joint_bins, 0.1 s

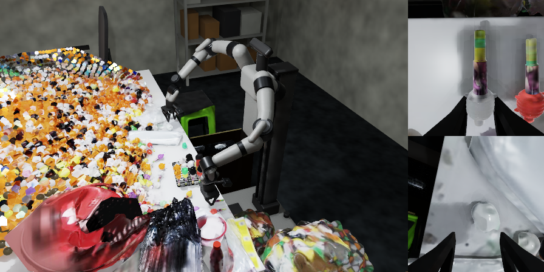R joints -59 70 -78 -92 -13 -5 -53, 377 -355 76, 0 1 -100, 94 33 1, 45. L joints -41 52 -46 -72 -93 -73 -18, 399 348 28, -10 -1 -100, 1 100 -1, 25. Camera 868 1480 1242, -30 -77 -56, -93 36 0

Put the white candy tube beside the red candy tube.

128 128 128 129 128 127 128 130 129 128 128 128 127 129 129 0
